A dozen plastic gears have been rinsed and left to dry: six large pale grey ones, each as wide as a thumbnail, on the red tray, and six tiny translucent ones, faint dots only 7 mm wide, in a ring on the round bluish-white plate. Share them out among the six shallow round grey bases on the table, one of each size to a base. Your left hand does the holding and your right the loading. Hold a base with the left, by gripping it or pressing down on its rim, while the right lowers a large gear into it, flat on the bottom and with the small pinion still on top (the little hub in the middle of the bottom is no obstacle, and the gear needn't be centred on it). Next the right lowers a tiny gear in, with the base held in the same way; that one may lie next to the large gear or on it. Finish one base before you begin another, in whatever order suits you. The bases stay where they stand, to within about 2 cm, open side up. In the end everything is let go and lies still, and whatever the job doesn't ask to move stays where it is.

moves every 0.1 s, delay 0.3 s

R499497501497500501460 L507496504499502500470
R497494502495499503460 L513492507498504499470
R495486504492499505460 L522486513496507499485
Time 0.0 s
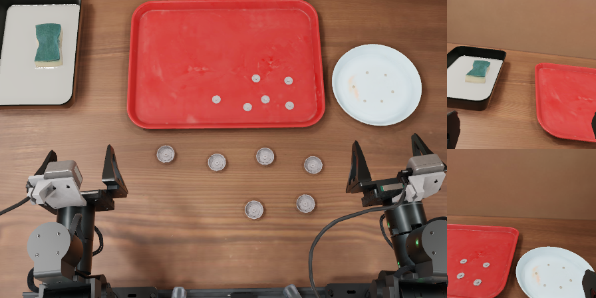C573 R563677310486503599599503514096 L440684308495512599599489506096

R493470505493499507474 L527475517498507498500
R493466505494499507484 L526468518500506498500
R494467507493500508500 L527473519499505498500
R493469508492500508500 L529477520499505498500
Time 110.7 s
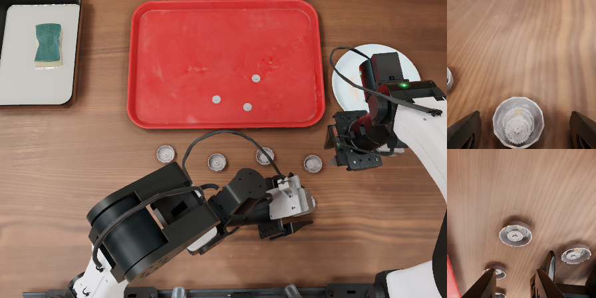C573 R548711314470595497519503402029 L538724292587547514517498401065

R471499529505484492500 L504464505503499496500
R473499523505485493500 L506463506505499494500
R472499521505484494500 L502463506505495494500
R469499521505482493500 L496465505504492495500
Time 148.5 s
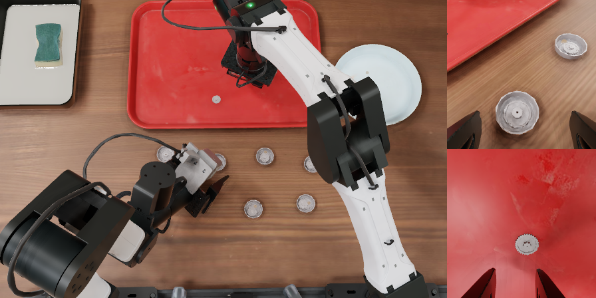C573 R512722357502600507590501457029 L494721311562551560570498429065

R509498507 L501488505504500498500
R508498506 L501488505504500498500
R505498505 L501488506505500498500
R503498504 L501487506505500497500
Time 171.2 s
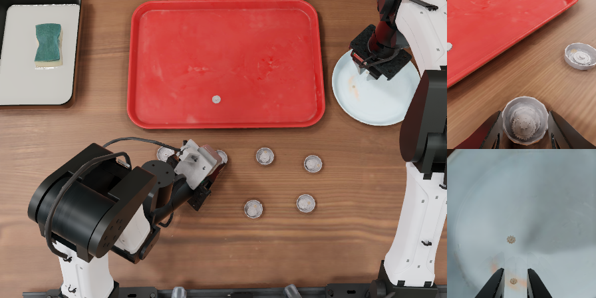C573 R572720359499600497570499428017 L495722315564544563570501429034

R509495511504500498500
R509493510504500498500
R509492510504500498500
R509492510504500498500
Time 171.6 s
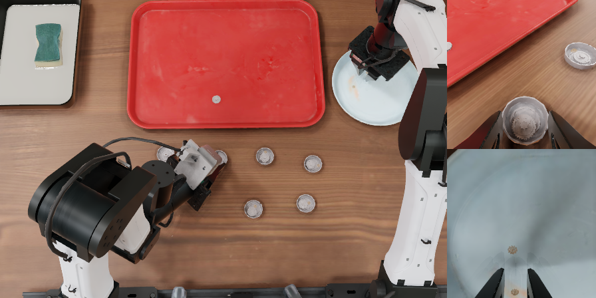C573 R572722360499600497570498428017 L495722315564544563570501429034

R509492511504500498500
R509492511504500498500
R509492511504500499500
R509492511505500499500
R509491511505500499500
R508491510504500499500
R508491509504500499500
R508491509504500499500
R508491509504500499500
R508491509504500499500
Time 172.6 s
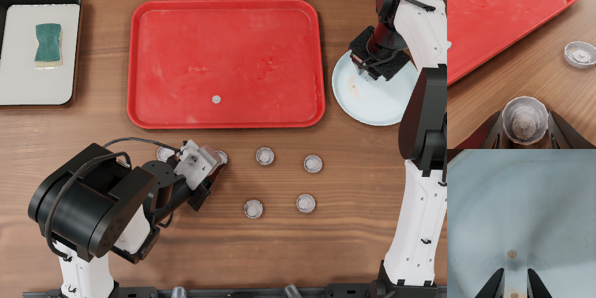C573 R573723360500600497570498428017 L495722315564544563570501429034

R508491509504500499500
R507491509504500499500
R504493507503500499500
R502495505
R500496503
R500497502
R500498501
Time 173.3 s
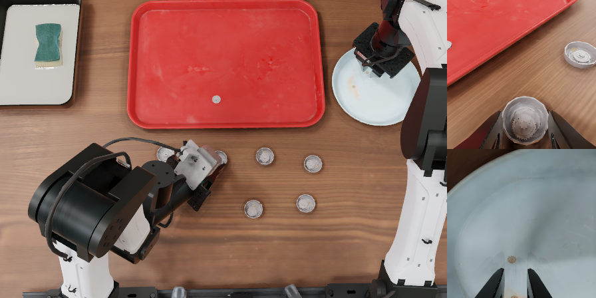C573 R575722361500600500569500428017 L495722315564544563570501429034

R500498501
R500498501
R500498501
R500501501
R500504500
R500506500
R500509497498500499500
R500512495497500499500
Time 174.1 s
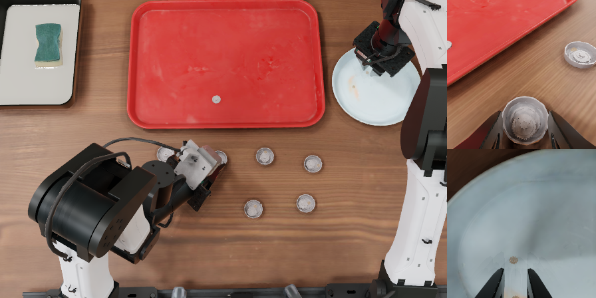C573 R575721362500600500569500428017 L495722315564544563570501429034

R500514494496500499500
R500515493496500500500
R499515493495500500500
R499514493496500500500
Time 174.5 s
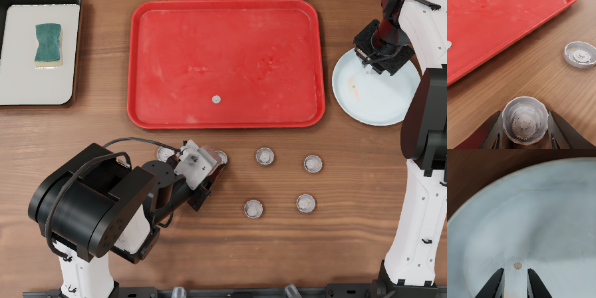C573 R575722363501600502569501428017 L495722315564544563570501429034

R499513493496500500500
R499512493496500500500
R499513493496500500500
R499514492495500500500
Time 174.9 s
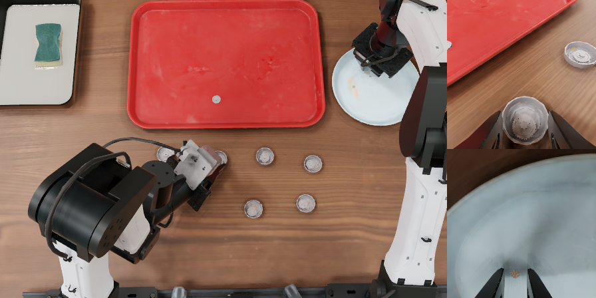C573 R575724363501600500569500428017 L495722315564544563570501429034

R499515492495500500500
R500500500500500500500
hold
hold
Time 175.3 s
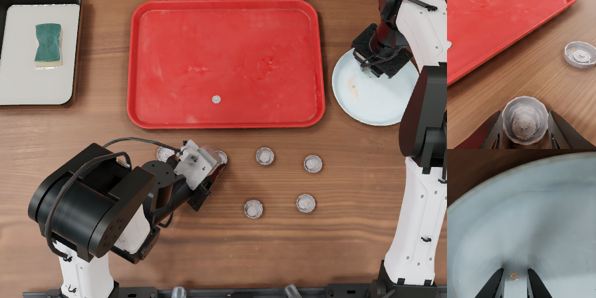C573 R575725363501600500569499428017 L495722315564544563570501429034

hold
R500501500500500500483
R500501500500500500483
hold
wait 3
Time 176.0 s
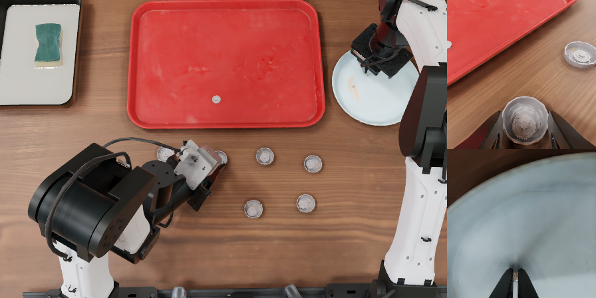C573 R575725363501600500569499428005 L495722315564544563570501429034

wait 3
R500485503503500500496
R500470506507500500496
R494458501508500500496
R487446495508500501496
R474450486506500503496
R464464478502500505496
R457479473498500506496
R453488471495500507496
R453488471495501508496
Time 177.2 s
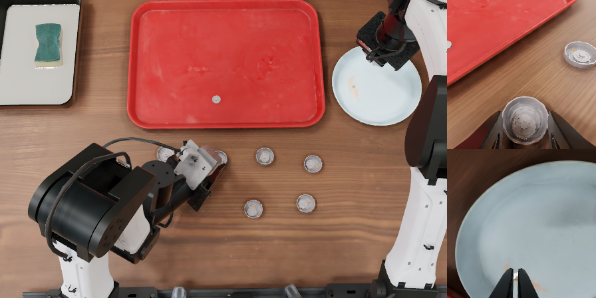C573 R575714363501600508569505428005 L495722315564544563570501429034

R454487472496501508496
R453486472497501508496
R452487471496501508496
R454488471496501508496
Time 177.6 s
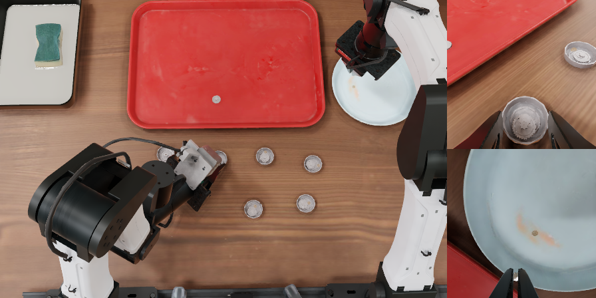C573 R562711356497600503570504429005 L495722315564544563570501429034

R454489470495502508496
R454489469495502508496
R455489470495502508496
R455489469495502508496
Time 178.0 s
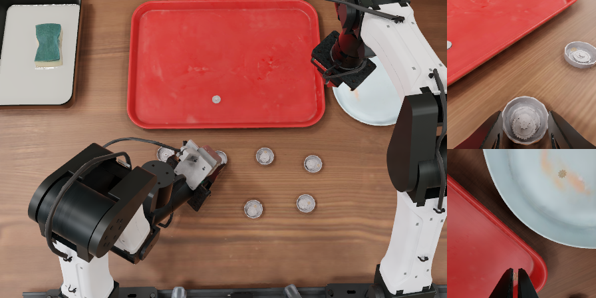C573 R549711349492600499571505430005 L495722315564544563570501429034

R455490469495502508496
R456489470495502508496
R456490469495502509496
R455490469495502509496
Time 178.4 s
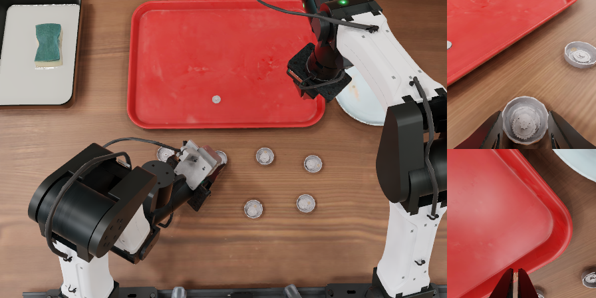C573 R537711342486599494571505430005 L495722315564544563570501429034

R456490470495502508496
R455491469494502508496
R456493468494502508496
R458495469494502507496
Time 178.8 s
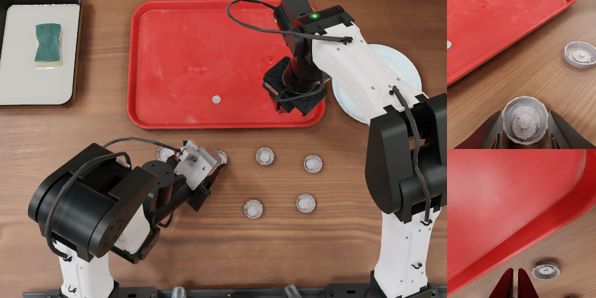C573 R524711335481598488571505430005 L495722315564544563570501429034

R459498468493502506496
R462501469493502506496
R467504470493502505496
R477504475493502503496
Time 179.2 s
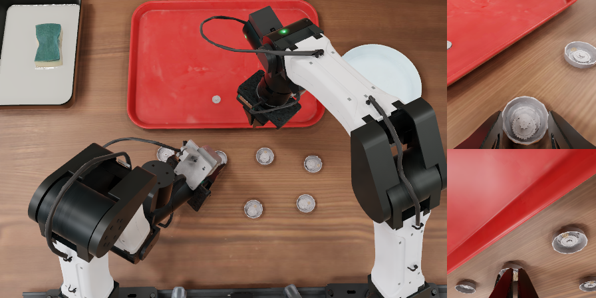C573 R512712328476596484571506430005 L495722315564544563570501429034

R482506477493502502496
R485509480493502501496
R486512479493501500496
R488513479493501499496
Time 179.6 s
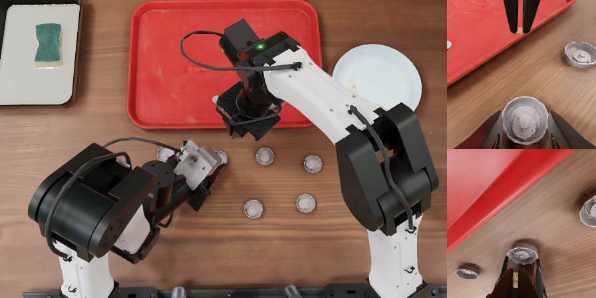C573 R503713323473595482571507430005 L495722315564544563570501429034

R491514480493501499496
R493513482494501499496
R493513482494501499496
R493513482493500499496
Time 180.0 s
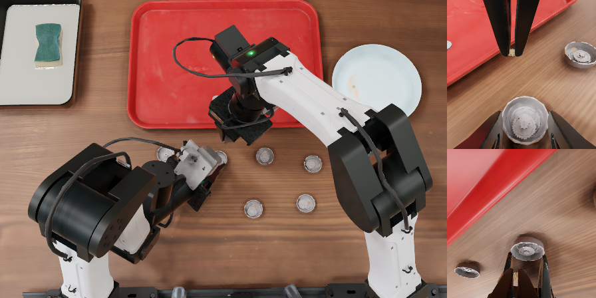C573 R499714321472594481570507429005 L495722315564544563570501429034

R493514481493500499496
R495511483494500499496
R496508485495500499496
R496506486495500500496
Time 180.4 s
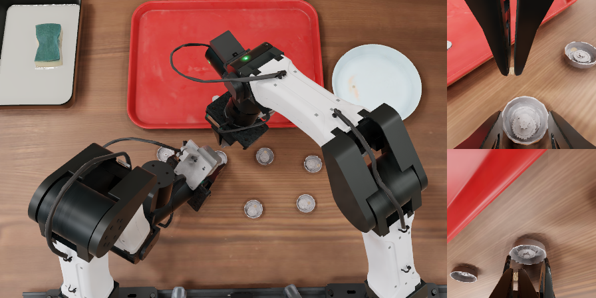C573 R498717320472594480570505429005 L495722315564544563570501429034

R497506486495500500496
R497506486495500500496
R497506486495500500496
R497506486495500499496
R497506486495500499496
R497505488496500499496
R499504490496500500496
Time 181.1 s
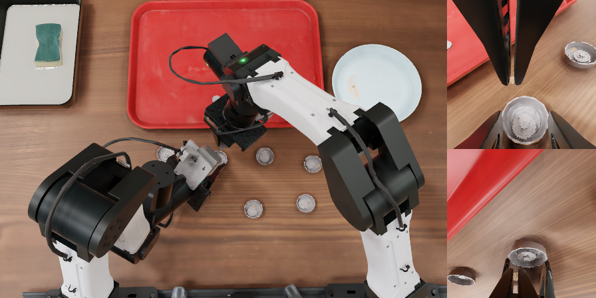C573 R497718319472594479570504428005 L495722315564544563570501429034

R499503490496500500496
R499503490497500500496
R499503491497500499496
R499503491497500499496
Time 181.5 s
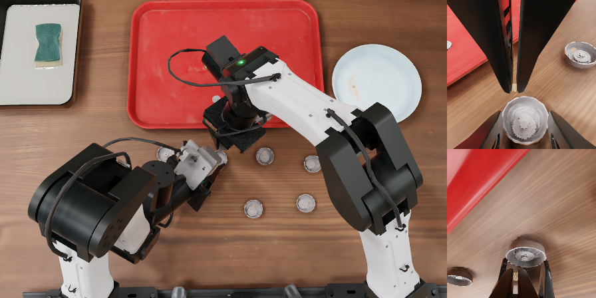C573 R497718318473594478570504428005 L495722315564544563570501429034

R499502492
R499502492
R499502492
R499502492
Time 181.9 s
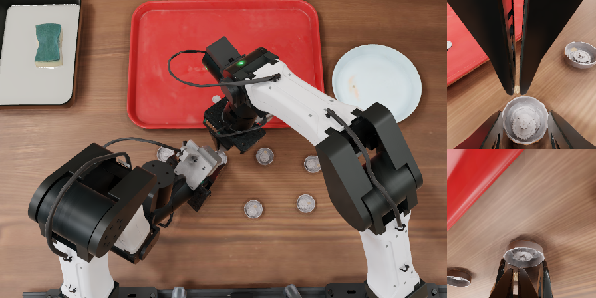C573 R497718318473594478570503428005 L495722315564544563570501429034

R498502492
R498502493
R499502494
R500502495
R500502495
R500502496
R500502496
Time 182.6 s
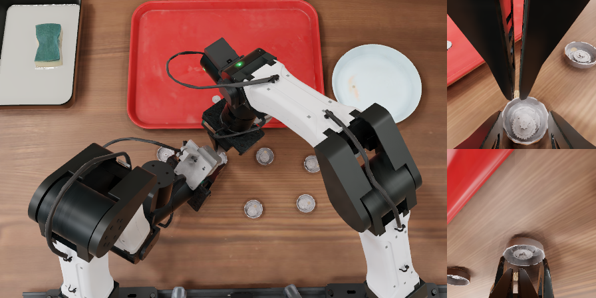C573 R496719317473593477570503428005 L495722315564544563570501429034

R500502496
R500502496
R499503497
R498503498
R499505498497500500496
R499506497497500500496
R499506498
R498504499
R499504499498500500496
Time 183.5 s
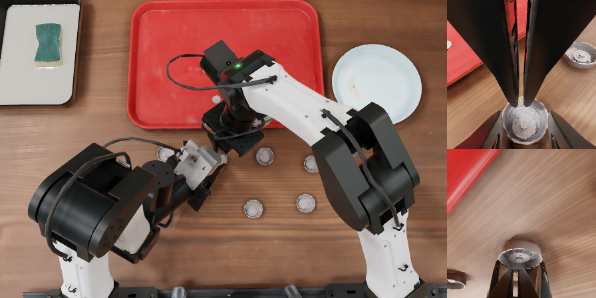C573 R497720316473593475570501428005 L495722315564544563570501429034

R499506499
R498506500
R498504501
R498503501
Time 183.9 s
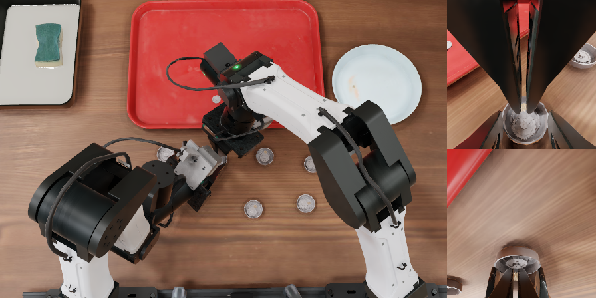C573 R497721316474593474570500428005 L495722315564544563570501429034

R498504501499500500496
R499506500
R500506500
R501506501499500499496
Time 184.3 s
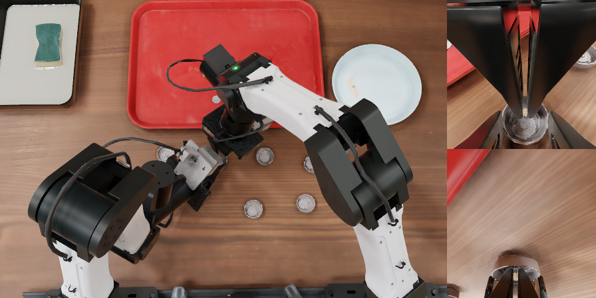C573 R497723315474593472570498428005 L495722315564544563570501429034

R502507501
R502508501
R500500500500500500496 L500498501
L500498501
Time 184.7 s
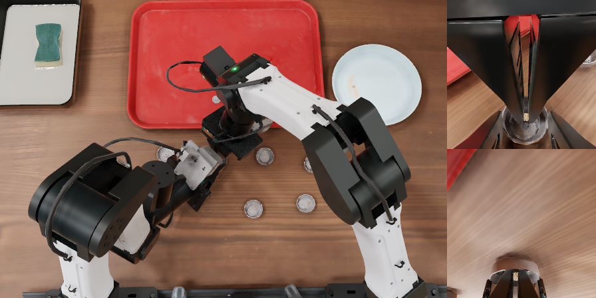C573 R496724315474592471570497428005 L495723315563545563570500429034

L500498501
L500498501
R500500501500500500514 L500498502
R500500501500500500505 L500498502
L500498502
R501501502 L500498502
R501501502 L500498502
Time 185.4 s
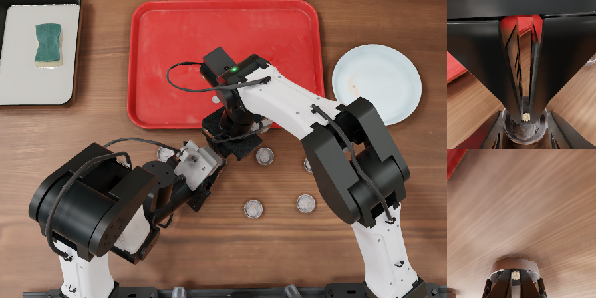C573 R496724314473592470570497428007 L495723314563545563570500429034

R501501502 L500498502
R501501502 L500498502
R501501502 L500498502
L500498502
R498489504504500502500 L500498502
R496478507506500504500 L500498501
R498471507506500504500 L500498502
R499466508505500504500 L500499501
R504457516507500504500
R507450525509500505500
